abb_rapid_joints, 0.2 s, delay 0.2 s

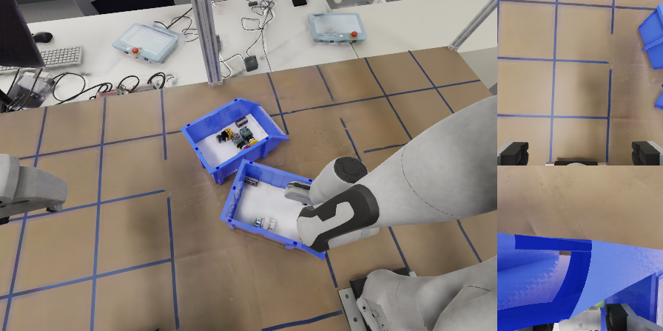R joints 24 13 6 -166 26 180 77, 297 -237 69, 0 3 -100, -47 -88 -2, 38. L joints 1 -41 1 -154 -1 112 45, 328 373 387, 0 -2 -100, 3 -100 2, 78. Camera 152 9 799, 40 -9 -91, -21 -98 0
T_ROB_R: MoveAbsJ [24.4,13.2,5.6,-165.9,26.4,180.0,76.6], vmax, fine, tool0;
T_ROB_R: g_MoveTo 37.8;
T_ROB_L: MoveAbsJ [0.6,-41.3,0.8,-153.6,-0.7,112.2,44.6], vmax, fine, tool0;
T_ROB_L: g_MoveTo 78.0;

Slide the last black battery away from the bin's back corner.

T_ROB_R: MoveAbsJ [34.3,5.5,-6.1,-168.0,18.7,174.1,82.8], vmax, fine, tool0;
T_ROB_R: g_MoveTo 37.3;
